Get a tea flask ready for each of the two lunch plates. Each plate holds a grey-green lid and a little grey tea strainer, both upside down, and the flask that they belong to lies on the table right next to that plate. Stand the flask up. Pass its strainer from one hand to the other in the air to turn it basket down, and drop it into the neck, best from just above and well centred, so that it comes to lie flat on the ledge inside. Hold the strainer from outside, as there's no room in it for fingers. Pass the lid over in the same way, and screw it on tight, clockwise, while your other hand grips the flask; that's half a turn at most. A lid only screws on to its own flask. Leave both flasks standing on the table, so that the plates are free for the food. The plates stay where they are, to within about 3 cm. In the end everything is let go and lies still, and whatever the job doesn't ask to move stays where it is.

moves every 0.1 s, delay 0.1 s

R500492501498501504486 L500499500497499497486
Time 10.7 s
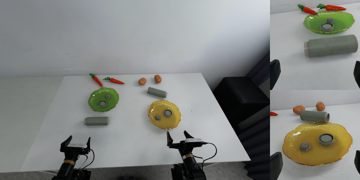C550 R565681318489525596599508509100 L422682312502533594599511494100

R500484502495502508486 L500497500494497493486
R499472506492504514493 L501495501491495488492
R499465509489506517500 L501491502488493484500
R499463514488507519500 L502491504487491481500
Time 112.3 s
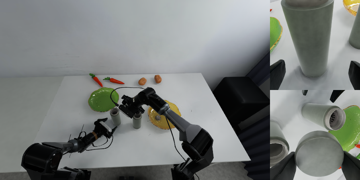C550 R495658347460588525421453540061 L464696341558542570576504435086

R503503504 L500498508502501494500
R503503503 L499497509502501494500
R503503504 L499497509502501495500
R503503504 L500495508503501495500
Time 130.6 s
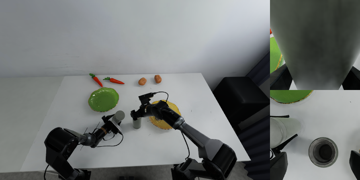C550 R512664341462583542587515547086 L472698352551538577568536436061

R526496504505500499462 L497508503491499492490
R528504505504500498462 L497509503490499492490
R535510506504500496477 L496509503489498490490
R524504504504500497500 L497509503491498493490
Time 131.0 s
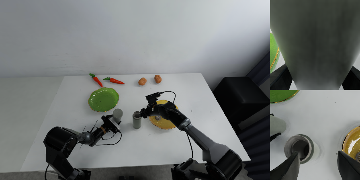C550 R522668343467583545588510546048 L472699352555539574571524434061

R522506504502499497500 L496509503491498493490
R523511505500500496500 L496509503490498493490
R528517505499500495500 L495509504489498491490
R519512503500499497500 L496508503491499494490
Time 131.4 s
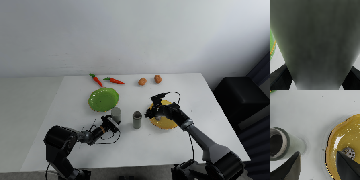C550 R530673345471585545589506545048 L472700352558539571573513433061

R518516504498499497500 L496510503493499496490
R520520505497499496500 L497512502494499496490
R524526506495499495500 L496514503493498496490
R517518503496499496500 L496511503494498497490
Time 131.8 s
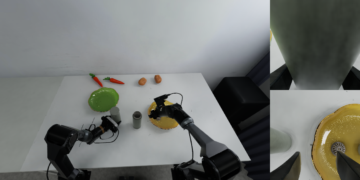C550 R539682347478589540590502544048 L472703352561539568573503432061

R516517503496499497500 L496511503496498499490
R515517504496499498500 L496512503497498500490
R516518504496499498500 L496513504
R514516504497499498500 L496512504
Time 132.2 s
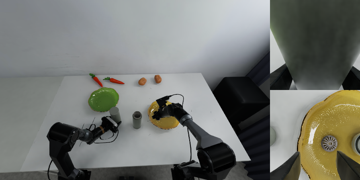C550 R544689348481592535590501544048 L472704352562540568574500432061

R510511503498499499500 L495510504
R508507503499499499500 L495510504
R506505502499499500500 L495511504
R505504502499500500500 L494511504
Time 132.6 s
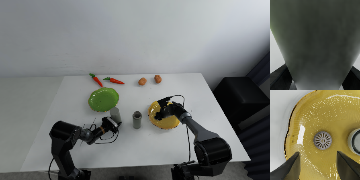C550 R548694349484593532590501544048 L473706352563540567573499432061

R505503502 L494510504
R504502502499499500500 L494510505
R504502502 L493510505499497501490
R504502502500499500500 L493511504498497502490
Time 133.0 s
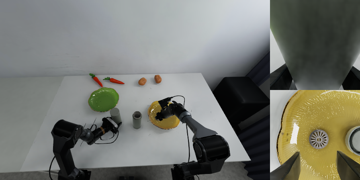C550 R550697350485594529590501544048 L473707352563539567573500431061

R502499502 L493512504498497502490
R500497501 L493512503497497502490
R499496500 L493512503497497502490
R499495500 L492512503496497503490
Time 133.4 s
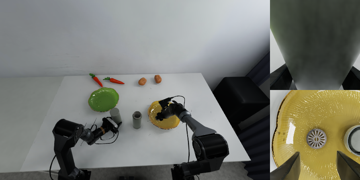C550 R551698350485595529590500544048 L473707352564537568573500431061

R499495501 L492512503496497503490
R499495501 L492512502496497503490
R499495501 L492512503496497503490
R498495501 L492512502496497503490
R498495501 L492512502496497503490
R498495501 L492512503496497503490
R498495501 L492512503496497503490
R498495501 L492512502496497503490
R499495501 L492512502496497503490
R499495501 L492512502496497503490
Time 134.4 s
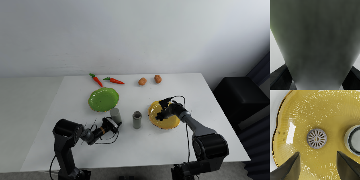C550 R551699350485595529590501544048 L473707352564537568573500431061

R499496501 L492512503496497503490
R500496501 L492512503496497503490
R500495501 L493512502496498503490
R500496501 L493512501496498503490
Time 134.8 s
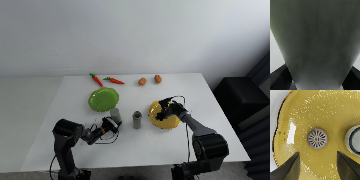C550 R551698350485595529589501545048 L473707353563537568573500432061

R500496501 L493512501496498503490
R500496501 L494512500496498503490
R500496501 L494512500496498503490
R500495501 L494511500496498503490
R500496501 L494512500496498503490
R500497500 L494512500496498503490
R500497500 L494512500496498503490
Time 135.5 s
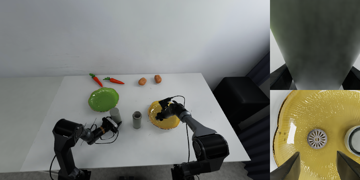C550 R551698350485594529589501545048 L473707353563537568573500432061

R500497500 L494512500496498503490
R500498500 L494512500496498503490
R500498500 L495511500496498503490
R498507504 L495510500497498502532
R496517507 L495510499497499502532
R495524508 L492505494497499502526
R494526506 L491497491499500501507
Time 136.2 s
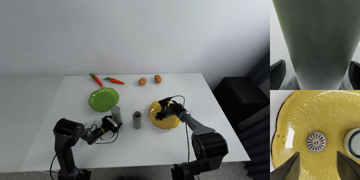C550 R551700352485594530590500544048 L471709353561539568574500433087

R495523505 L491493488
R496517503 L494493488
R496514502 L496494488
R496512501 L497495488
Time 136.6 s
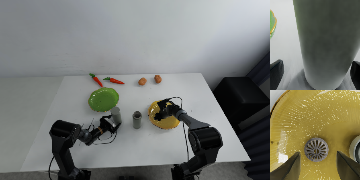C550 R549706354485594530590500544048 L468707352560540569576500435090

R496512501 L497495488
R496513501 L497495489
R496513500 L497495489
R497512500 L497495489
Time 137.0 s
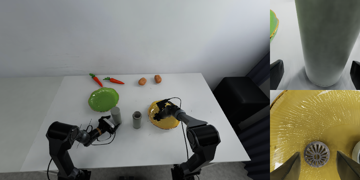C550 R549710355485594530590500544048 L466705350560540569575501434091

R497510499 L499497490
R498507499 L500498491
R498505498 L501499492
R498504498 L501500493
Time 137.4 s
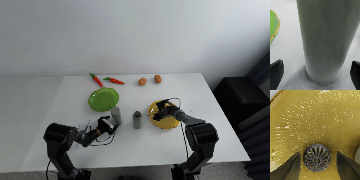C550 R548711356485594530590500544048 L466704349560540569575501434091

R498504497 L501500493
R498504498 L501500494
R498504498 L501500494
R498504497 L502500493
R498504498 L502500493
R498504498 L502499494
R498504497 L502500493
R498503498 L502500493
R498503497 L502499494
R498504497 L502499493
R498504497 L502500493
R498504497 L502499494
R498503497 L502499494
R498503498 L502499493
R498503498 L502499494
R499503498 L502499494
R499503498 L502500493
R499503498 L502500493
R499503498 L502499494
R499503498 L502499494
R499502499 L502499494
L502499494
L502500493
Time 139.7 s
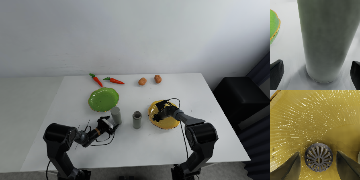C550 R548712355485594530589501545048 L466704349560540569575500434091

L502500494
L501500496
L501499497
L501499498
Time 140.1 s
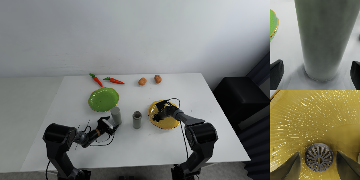C550 R548712355485594530589501545048 L466705348561540569575500434091

R500500500499499500495 L501499498
R500500500499499500495 L501499498
R500499500500500500492 L501499498
R500499500500500500492 L501500498
R500498501500500501492 L501500498
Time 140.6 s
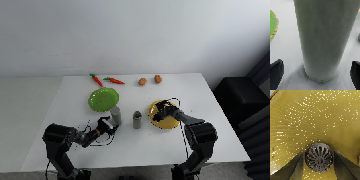C550 R548712355485594529589501545039 L466704348561540569575500434091

R500498501500500500492 L501500498
R500498501500500500492 L501500498
R501499500500500500492 L501501498
R501499500500500500495
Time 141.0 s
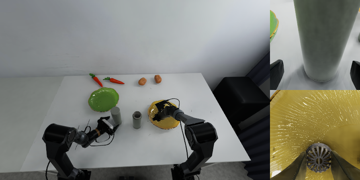C550 R548712355484594529589501545032 L466704348561540569575500434091

R501498501500501500495
R500485500500501501506 L498488494499496501500
R499471499500502503500 L495477489499491502500
R495454495502505509500 L499463477496487498500
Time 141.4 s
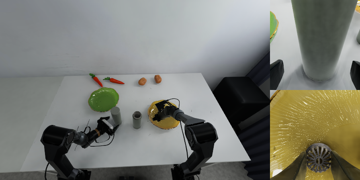C550 R547711354484595528589502546032 L466702347560540569575501434091

R491443492504509515500 L503455470493484493500
R488440489506511520500 L509457467489486486500
R486441488506510522500 L512463467485489482500
R486444486506508523500 L514470474483492480500
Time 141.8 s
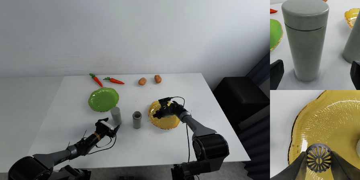C550 R544694352472589535592514537032 L469686337553539575583492445091

R486447483506507523500 L516472480482493480500
R485448483507505523500 L518470489483493481500
R485447483508504523500 L519468494483494481500
R486449484508503522500 L518471497483495483500
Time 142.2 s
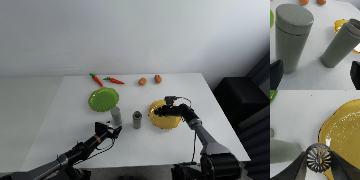C550 R539676348454577544588536531032 L474678330555542572583465457091

R486452485509502521500 L518473499483495484500
R489463487507501516500 L515479499487496488500
R489463487507500516500 L515479500487496488500
R489460487508500517500 L516477501486496487500
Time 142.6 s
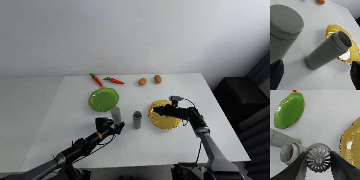C550 R535662345441561552580552531032 L479672329558544569578445470091

R490464488508499515500 L514479502489497489500
R488462487509498515500 L515479502488498489500
R488460486510498516500 L515479503486497488500
R489464487509498514500 L514483503487498490500
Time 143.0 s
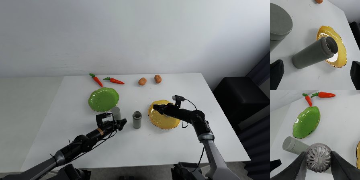C550 R532650342432545558571562534032 L483666329561545565571433480091

R489462487509497515500 L514483504486498489495
R489459486510496516500 L515482505484498488495
R490464487509496514500 L514483504487498490492
R489462486511495514500 L515482504486499490492
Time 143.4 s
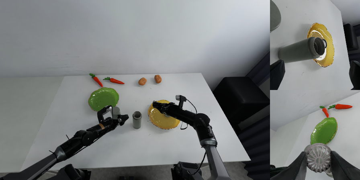C550 R529637339424526560557571542032 L488659330566547559561421495085

R488459485511495515500 L515481504485499488492
R490465487510495513500 L513484504488500491492
R491468488509495512500 L515481503486500489492
R492471488508494511500 L518478504484500487492
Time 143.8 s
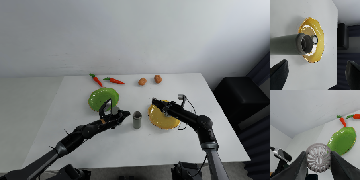C550 R526628337420511560546574549032 L492655330570547554552415507076

R494479489506496507500 L520475505481501485492
R495486491505497504500 L521473504480502484492
R497492493503498501500 L521473504480504483492
R497495494503498501500 L521472503480505483493
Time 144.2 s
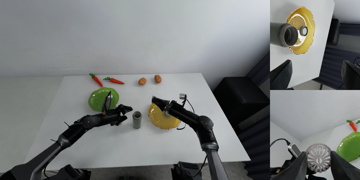C550 R525622336419502558540575553032 L497648332577545545538411524066

R497495494502498500500 L521472503480506483500
R497495494502498500500 L521472503481506483500
R497495494502498500500 L520471502481508483500
R497495494502498500500 L520471502482509483500
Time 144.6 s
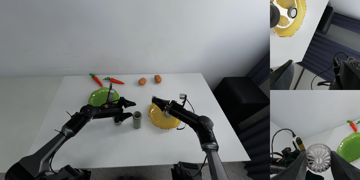C550 R525622336419502558540575553032 L504638333588537531521413544061

R497495494502498500500 L520471502483510482500
R497495494502498500500 L519473502484510483500
R497495494502498500500 L514478501489508487500
R498496495 L511480501491507489500
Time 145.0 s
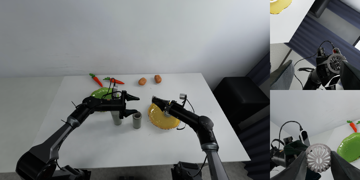C550 R525622335419502558540575553032 L510632334594527519512418556061

R498497496 L510482501492507490500
R498498497 L509483502493507491500
R499498498 L508485501494506492500
R500498499 L506487501495505493500
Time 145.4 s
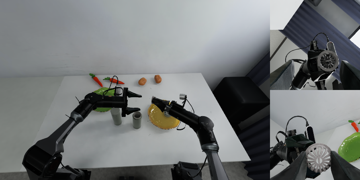C550 R525622334418501557539574554032 L513628334597519511508423563061

L506487501496505493500
L506486501496505493500
L506486501496506493500
L505488501497505494500
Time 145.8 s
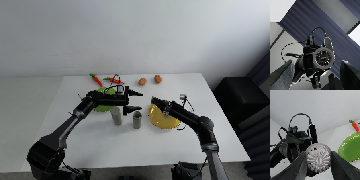C550 R525621334418501557539574555032 L514625334599514506507425566061

L503491501498503495500
L502493501499502496500
L501493501500501497500
L501494500
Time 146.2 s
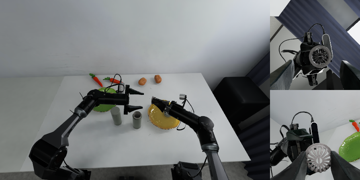C550 R525621334418501557538574555032 L515624334599512504506427568061

L501495501
L501495501
L501494501
L501495501
L501495501
L501495501
L501495501
L501495501
L501495500
L500496500
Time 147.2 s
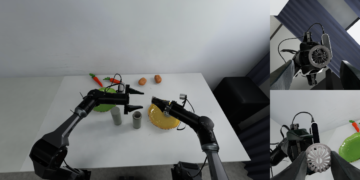C550 R525621334418501557538574555032 L515623335599510504505427568061

L500498500
hold
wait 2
L509499499
L517499499
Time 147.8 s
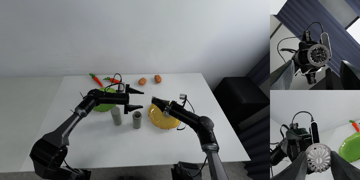C550 R525621334418501557538574555032 L515623335599510503505427568061

L522499499
L523500499
L520500501
L515500501
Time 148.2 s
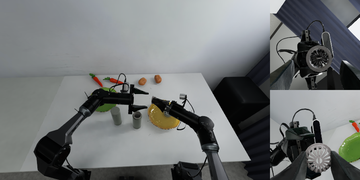C550 R525621334418501557538574555032 L521622334600509502506426567061

L512500501
L511499501
L511499501
L511499501
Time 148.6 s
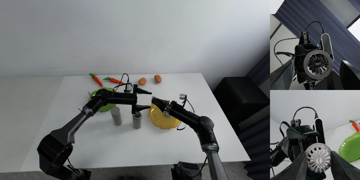C550 R525621334418501557538574555032 L525622334600509502506426567061

L511500500
L509500500
L506501501
L504501501
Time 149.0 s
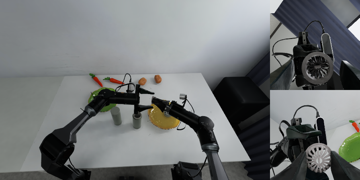C550 R525621334418501557538574555032 L528622334600509502506426567061

L503501501
L503500501
L502500501
L502500500
L502500500
L502500501
L502500500
L502500500
L502501500
L502501500
L502500500
L502500500
L502501500
L502501500
L502500500
L502500500
L502501500
L502501500
L502501500
L502501500
L502501500
hold
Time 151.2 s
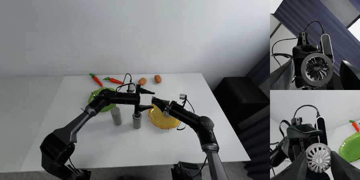C550 R525621334418501557538574555032 L528622334600509502505426567061

hold
hold
hold
L500500500500501500495
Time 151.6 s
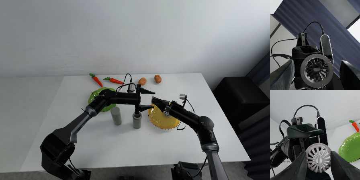C550 R525621334418501557538574555032 L529622334600509503505426567061

L500500500500501500495
L500500500500500500492
L500500501500500500492
L500500501500500500492
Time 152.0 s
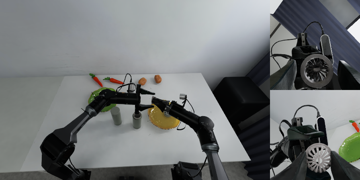C550 R525621334418501557538574555032 L529622334600509503505426568052

L500500500500500500492
L500500501500500500492
L500500501500500500492
L500500500500500500492
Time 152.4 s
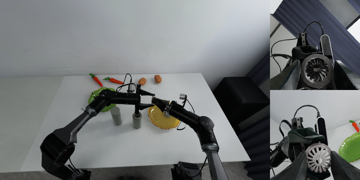C550 R525621334418501557539574555032 L529622334600509503505426568044

L500500501500500500492
L500500501500500500492
L500500501500500500495
L500500501500500500506
